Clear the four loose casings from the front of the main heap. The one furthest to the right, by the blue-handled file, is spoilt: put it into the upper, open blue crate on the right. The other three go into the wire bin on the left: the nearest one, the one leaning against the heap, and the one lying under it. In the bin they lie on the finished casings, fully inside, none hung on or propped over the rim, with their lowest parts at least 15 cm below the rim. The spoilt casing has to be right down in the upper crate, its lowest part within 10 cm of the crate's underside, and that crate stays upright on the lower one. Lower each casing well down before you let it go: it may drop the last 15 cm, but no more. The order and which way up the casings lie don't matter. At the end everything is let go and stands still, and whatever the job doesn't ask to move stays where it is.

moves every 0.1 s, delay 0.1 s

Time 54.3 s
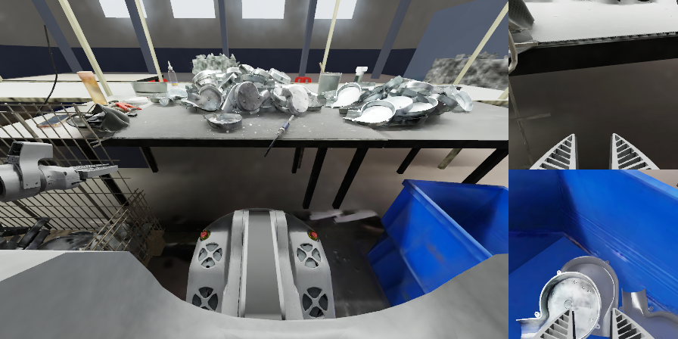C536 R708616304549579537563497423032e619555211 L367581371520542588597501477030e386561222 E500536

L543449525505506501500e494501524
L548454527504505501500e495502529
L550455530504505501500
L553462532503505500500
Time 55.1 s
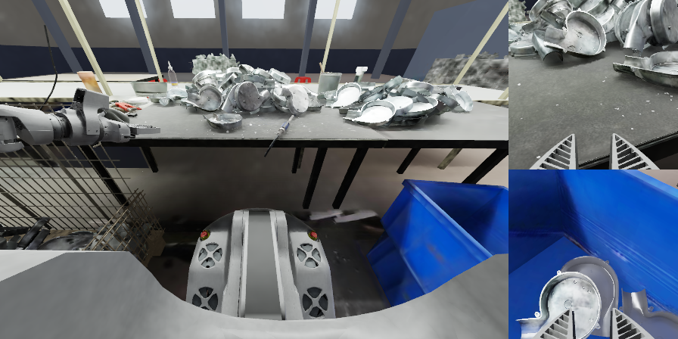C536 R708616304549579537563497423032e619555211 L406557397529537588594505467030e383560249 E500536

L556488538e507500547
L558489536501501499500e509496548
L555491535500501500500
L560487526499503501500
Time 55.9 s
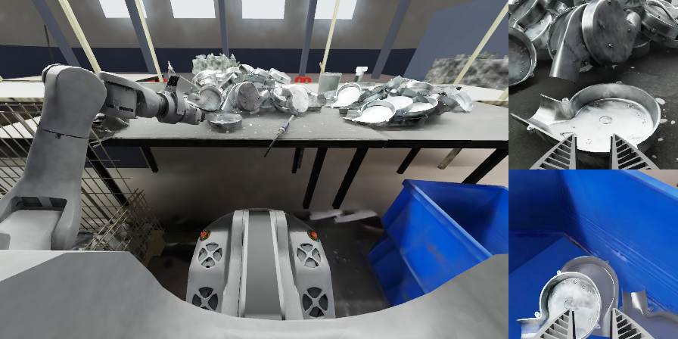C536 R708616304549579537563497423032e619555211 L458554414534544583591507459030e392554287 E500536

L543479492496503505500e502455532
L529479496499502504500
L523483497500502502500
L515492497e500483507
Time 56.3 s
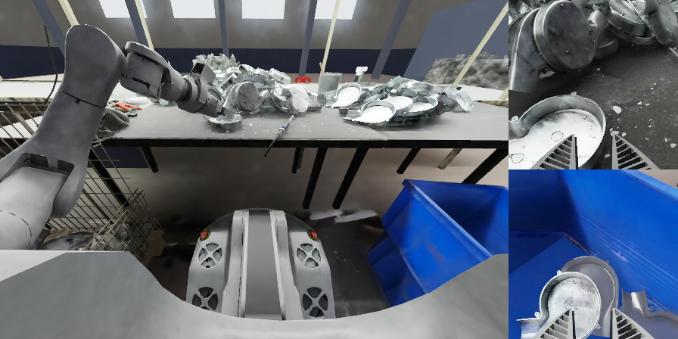C536 R708616304549579537563497423032e619555211 L472549412534550580589510455030e392541296 E500536

L506496498e497488501
L499496499
L503499498
L503499498
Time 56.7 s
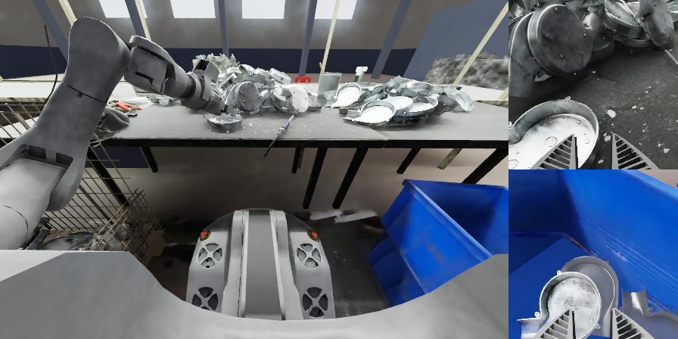C536 R708616304549579537563497423032e619555211 L473548412534550579589511455030e392538297 E500536

L503499498
L502499498
L502500498
hold
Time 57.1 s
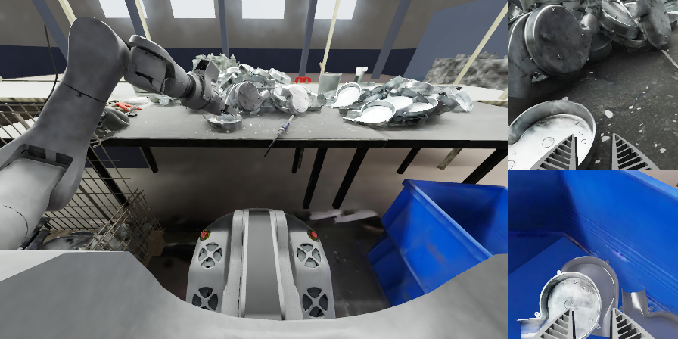C536 R708616304549579537563497423032e619555211 L473548411535550579588510455030e393539297 E500536

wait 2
L504506508
L508511516500500501500
L513520526500500502500e507492511
L516521533e507487512
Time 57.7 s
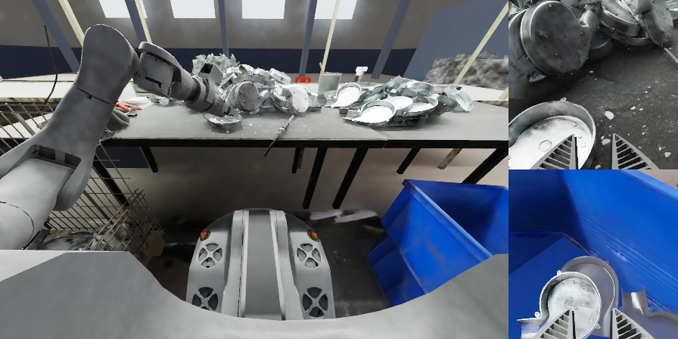C536 R708616304549579537563497423032e619555211 L478554417535551578588512454030e395539300 E500536

L508514531
L506511524501499501500
L507513517
L506512514e501491504
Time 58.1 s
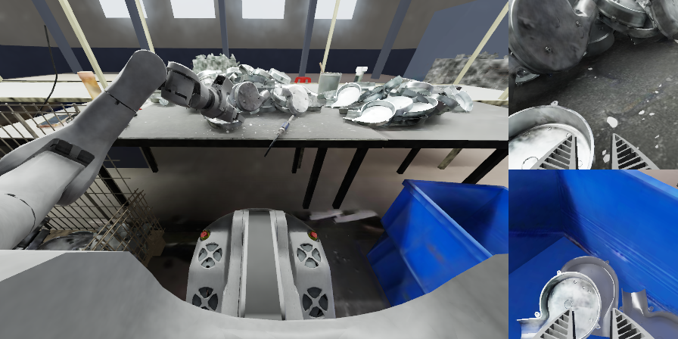C536 R708616304549579537563497423032e619555211 L481560427533551579588513454030e397536304 E500536

L504512513e499490502
L499508514
L499505509
L499502503
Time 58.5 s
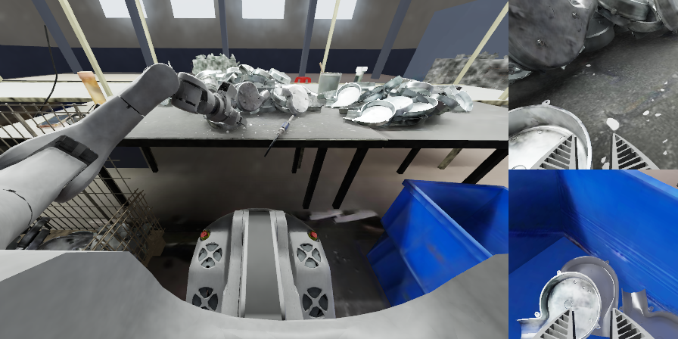C536 R708616304549579537563497423032e619555211 L482565431533551579588513454031e398534305 E500536

hold
hold
hold
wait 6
L500499500500500500469
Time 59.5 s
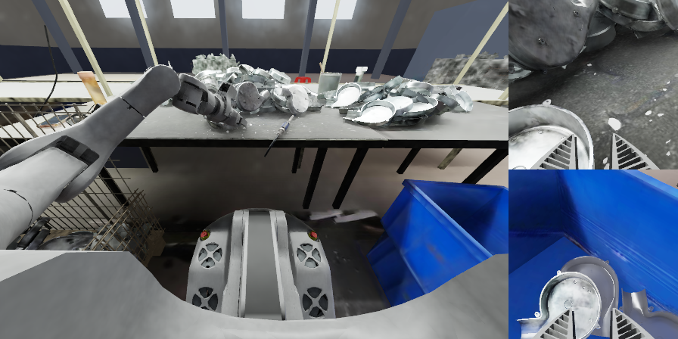C536 R708616304549579537563497423032e619555211 L482565431533551579588513455031e398534305 E500536

L500499500500500500469
L501500500500500500487
L501500500500500500489
L501500499500500500489
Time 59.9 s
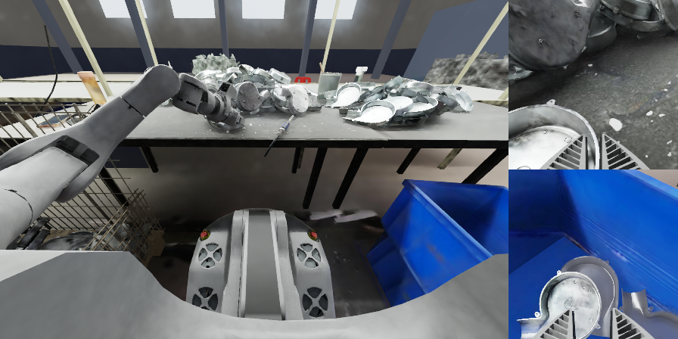C536 R708616304549579537563497423032e619555211 L482565431533551579588513455011e398534305 E500536

L500500499500500500489
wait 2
L499492493
L497483486
L489470478501499499490
L484462472502499498490
L470458476505495491490e470493467
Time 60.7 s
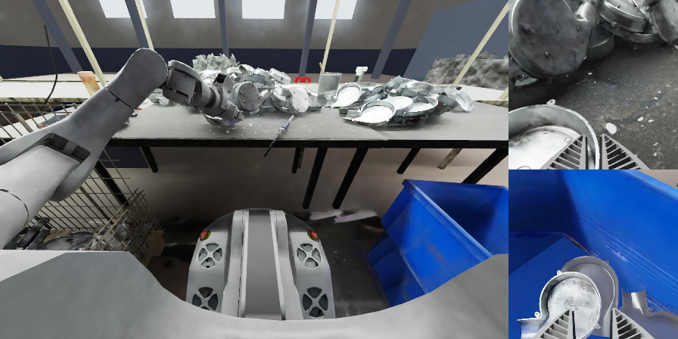C536 R708616304549579537563497423032e619555211 L479553423534549580589511456011e393533299 E500536

L458456482508490485490e465500454
L446458488509486482490
L448467488508486481490
L444479483507486482490
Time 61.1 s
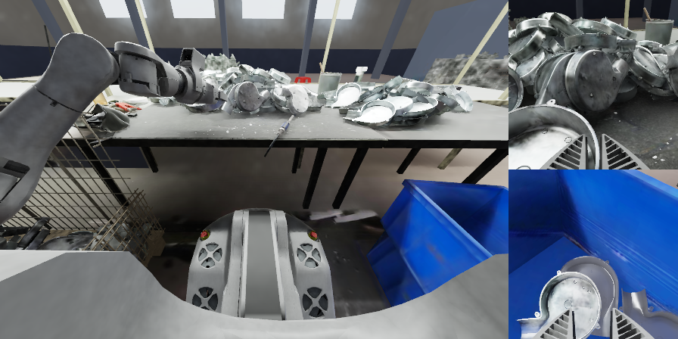C536 R708616304549579537563497423032e619555211 L461531417530528591595493471011e382534281 E500536

L442488477506485484490
L444510468501485489490
L448526463497487493490e494525448
L452541460494488498490e499530451
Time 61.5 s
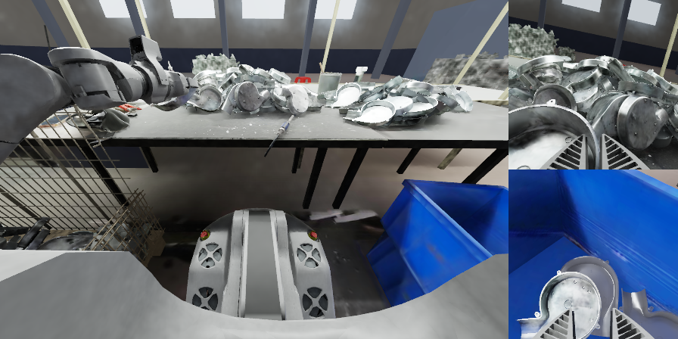C536 R708616304549579537563497423032e619555211 L436523406513516598597478491011e377540260 E500536

L456548458492489500490
L459549458492490500490
L457547460493491500490
L455547463493491500490
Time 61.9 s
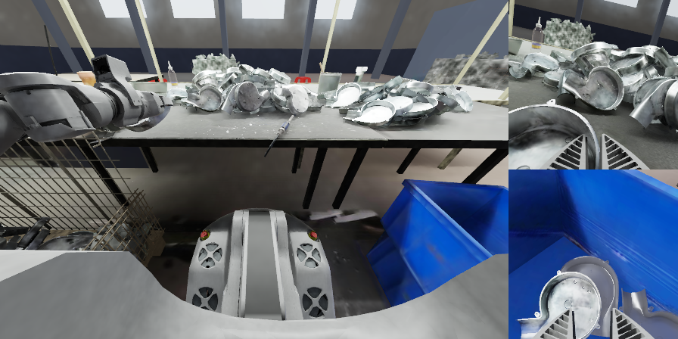C536 R708616304549579537563497423032e619555211 L417538389498523597597478507011e379552241 E500536

L453547465493491500490e512518449
L453548467494493499490e514514449
L454551469493494499490
L454553471493494498490
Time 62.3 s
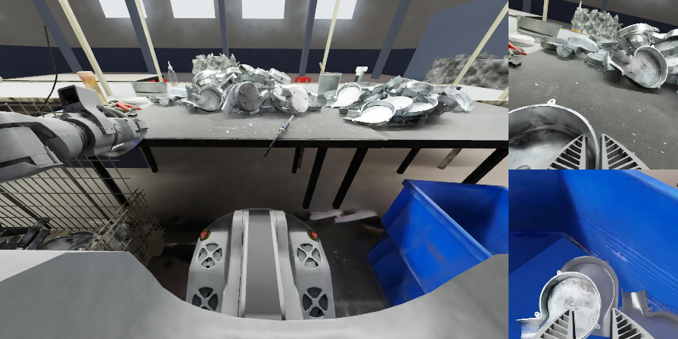C536 R708616304549579537563497423032e619555211 L398555376488531594596478520011e385559223 E500536

L453551474494495497490
L451552475494495496490
L450552476494495497490
L450551476494495497490
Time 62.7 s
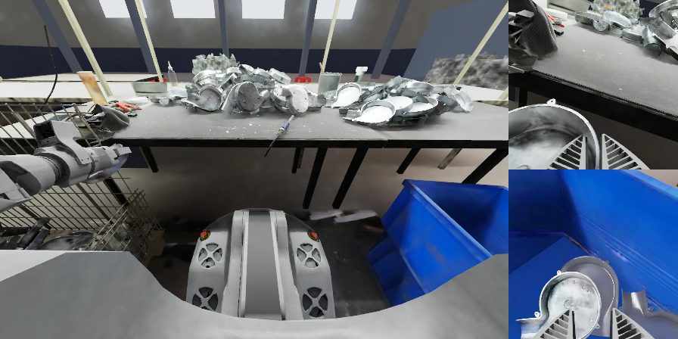C536 R708616304549579537563497423032e619555211 L379573367483538591593476527011e392563210 E500536

L451550476494495497490
L451550476494495497490e511503486
L451549476494495497490e508502490
L451548476495495496490
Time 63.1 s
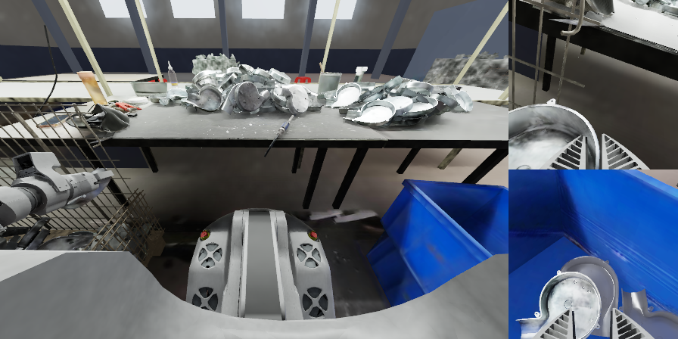C536 R708616304549579537563497423032e619555211 L360593358479545587590475535011e396564204 E500536

L450547476495495497490
L449547476495495498490
L451547478495496498490
L453548480496496498490
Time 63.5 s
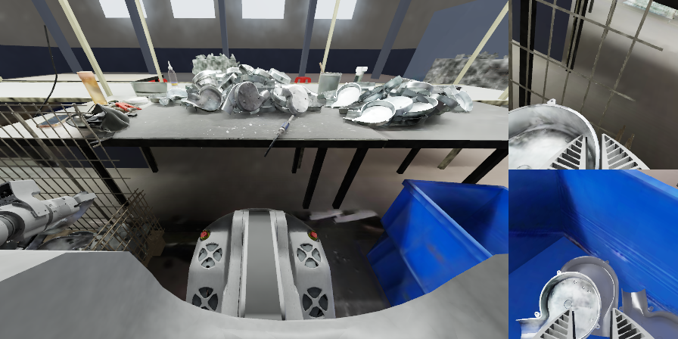C536 R708616304549579537563497423032e619555211 L341612349476552582587474542011e396563203 E500536

L454549481496495499490
L456550483496495500490e496507513
L456550486497495501490e496510518
L459551490499495501490
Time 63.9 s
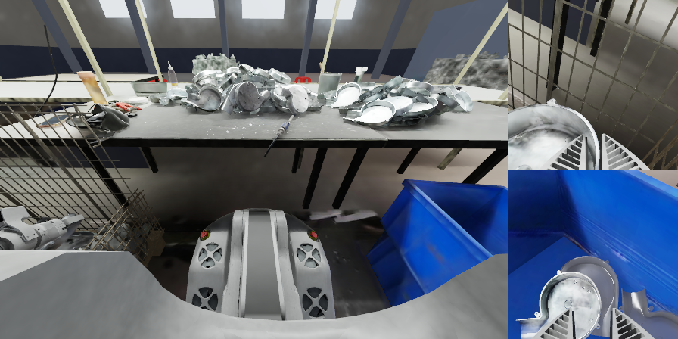C536 R708616304549579537563497423032e619555211 L324634341472557577584476549011e394564207 E500536

L460551491499495502490
L463546493499495502490
L467540495499496502490
L475528498500497502490
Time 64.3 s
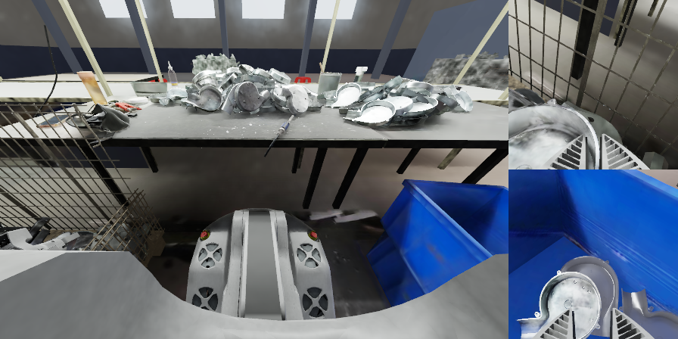C536 R708616304549579537563497423032e619555211 L310655336466559573581479555011e392567216 E500536

L481518499500498502490
L489507501
L495500502
L498497503
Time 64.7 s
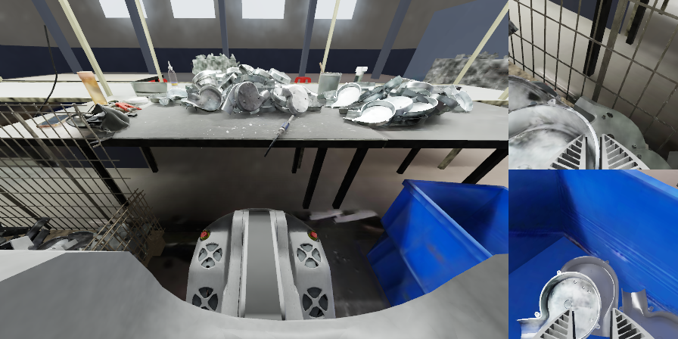C536 R708616304549579537563497423032e619555211 L305660336464559572580480556011e391569221 E500536

L499498502
L499498501
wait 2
L500499500500500500522
L500500500500500500522
L500500500500500500518
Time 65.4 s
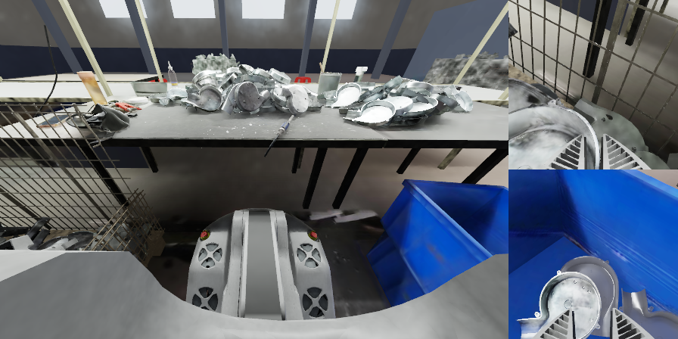C536 R708616304549579537563497423032e619555211 L305660336464558573580480556028e391569222 E500536

hold
hold
hold
hold
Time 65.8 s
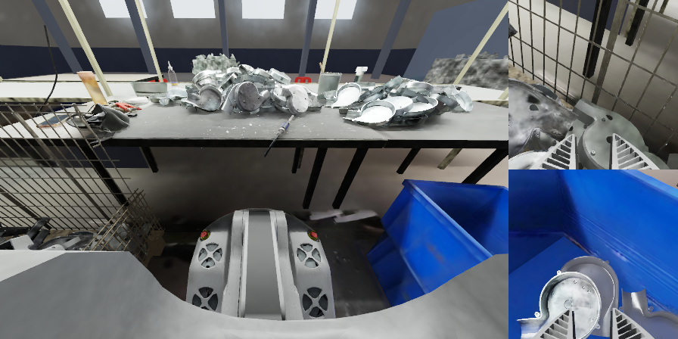C536 R708616304549579537563497423032e619555211 L305660336464558573580480556031e391568221 E500536

L502492495
L504484491
L511477479499499498500
L515472470498499497500
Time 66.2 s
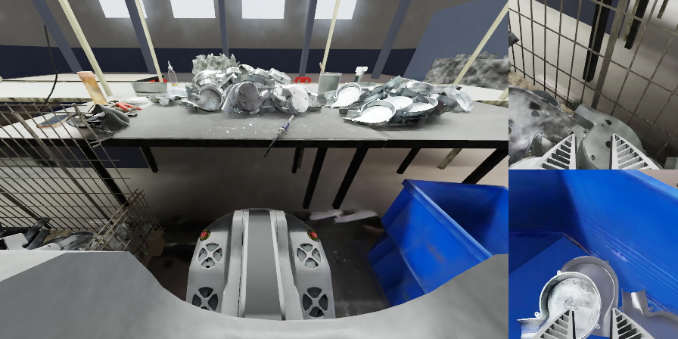C536 R708616304549579537563497423032e619555211 L306652333463558573580480557031e392566215 E500536

L520477454494500493500
L522484442490499490500
L523488436487499488500
L524490436487499487500
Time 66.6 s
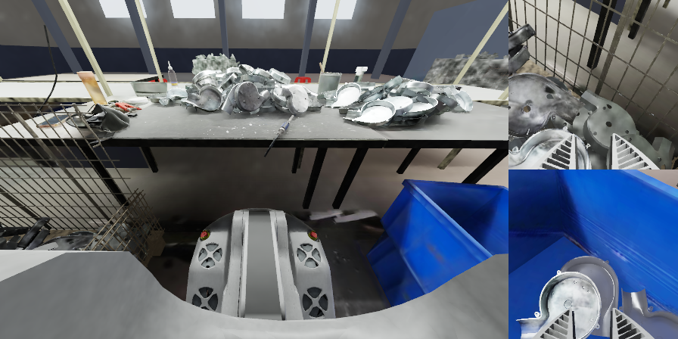C536 R708616304549579537563497423032e619555211 L313641314469569566576477560031e394557200 E500536

L523489436487499488500e503476476
L523487437487499488500e502474480
L523487438488498487500
L522486438488498488500
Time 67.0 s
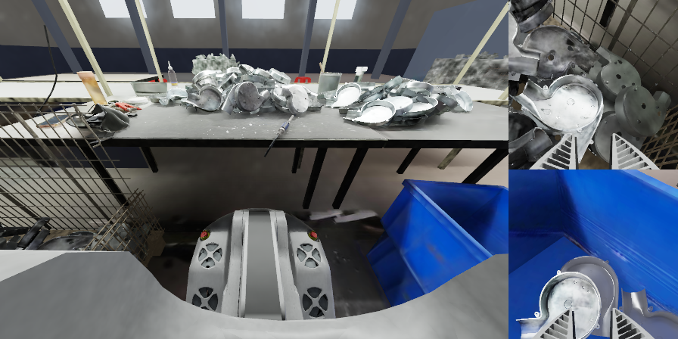C536 R708616304549579537563497423032e619555211 L321634290481583553571474566031e394546192 E500536

L519488444489499489500e495461488
L517490451490499490500e493457491
L510493460492499493500
L508495470494499495500
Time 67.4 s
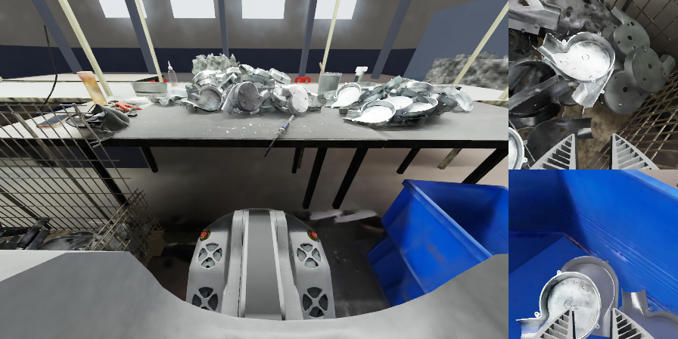C536 R708616304549579537563497423032e619555211 L327629271491590542566474570031e393534188 E500536

L506497485497499497500
L503500494e499489499
L502501498e499492499
L500501497
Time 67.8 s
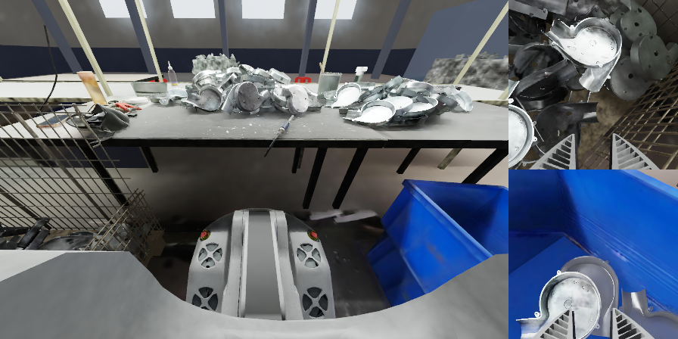C536 R708616304549579537563497423032e619555211 L328628268493591540565474571031e393529187 E500536

hold
hold
hold
hold
hold
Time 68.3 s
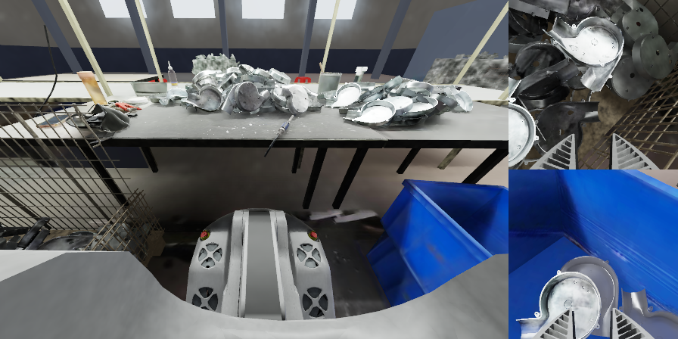C536 R708616304549579537563497423032e619555211 L328628267493592540565474572031e393528187 E500536

hold
hold
hold
hold
